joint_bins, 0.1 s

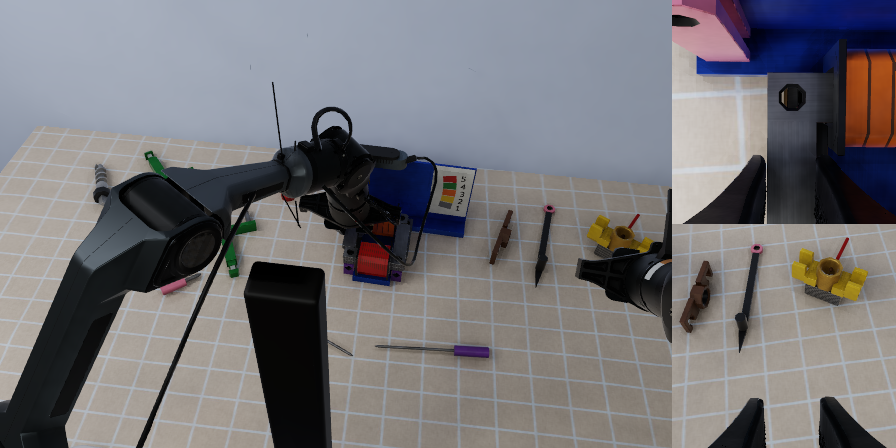R joints -3 59 -36 -4 26 7, 287 -312 210, 71 -7 -70, -9 -100 1, 25. L joints -33 133 -107 12 50 -40, 456 21 45, 36 -2 -93, -4 -100 1, 20. Camera -191 -49 766, 67 10 -74, 15 -99 0

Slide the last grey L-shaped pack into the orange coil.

128 128 128 128 128 128 64 128 128 128 128 128 128 19
